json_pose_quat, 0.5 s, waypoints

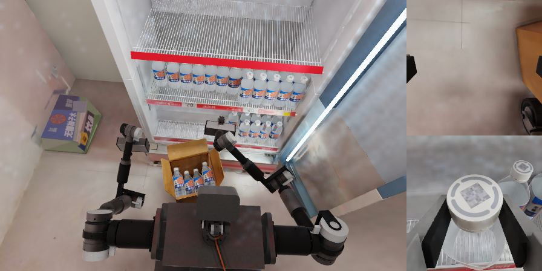R 629 -49 537, 83 -10 -55, -12 -99 0, 30. L 467 411 398, 1 -1 -100, 0 -100 1, 82. Camera -99 44 1679, 48 0 -88, 4 -100 2
{"right": {"position": [0.629, -0.049, 0.537], "rotation": [0.026, 0.880, -0.053, 0.472], "gripper": 0.030}, "left": {"position": [0.467, 0.411, 0.398], "rotation": [0.007, 1.000, 0.002, 0.006], "gripper": 0.082}}

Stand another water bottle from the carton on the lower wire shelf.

{"right": {"position": [0.721, -0.061, 0.478], "rotation": [0.029, 0.888, -0.053, 0.455], "gripper": 0.019}}
